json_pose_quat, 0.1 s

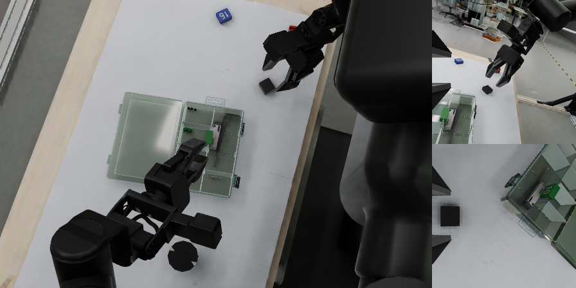R 165 -205 49, 34 36 -87, 72 -69 0, 49. L 265 41 204, -25 -86 -45, -26 51 -82, 31. Camera 176 216 1103, 7 -22 -97, -96 -29 0
{"right": {"position": [0.165, -0.205, 0.049], "rotation": [0.104, -0.888, -0.380, -0.237], "gripper": 0.049}, "left": {"position": [0.265, 0.041, 0.204], "rotation": [0.178, 0.049, -0.851, 0.492], "gripper": 0.031}}

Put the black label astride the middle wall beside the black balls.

{"right": {"position": [0.166, -0.205, 0.037], "rotation": [0.102, -0.888, -0.381, -0.238], "gripper": 0.050}, "left": {"rotation": [0.178, 0.048, -0.851, 0.493], "gripper": 0.032}}
